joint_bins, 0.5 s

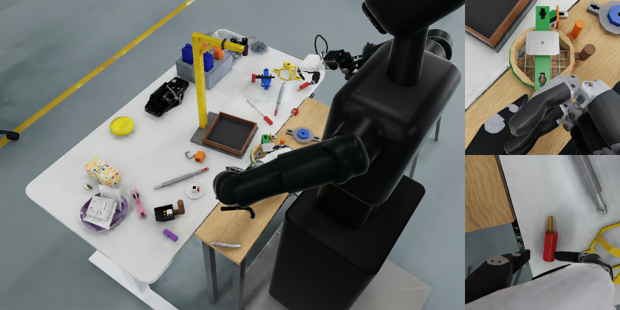R joints 30 -43 24 72 -113 -1 -28, 424 -406 48, 8 1 -100, 99 -11 8, 27, tips -15 120 192, -16 174 200, -26 128 150, -48 134 143, -69 139 137. L joints -54 33 16 -81 -146 41 23, 261 62 87, 37 -33 -87, -66 -75 0, 32, tips 57 129 192, 60 184 201, 60 135 146, 80 139 136, 101 145 128. Camera -145 775 1143, 40 -48 -78, -77 -64 0

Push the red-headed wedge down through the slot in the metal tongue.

129 133 129 119 128 127 126 87 128 128 128 128 128 128 128 128 128 128 128 128 128 128 128 128 128 128 128 128 128 128 97 128 128 128 128 128 128 128 128 128 128 128 128 128 128 128
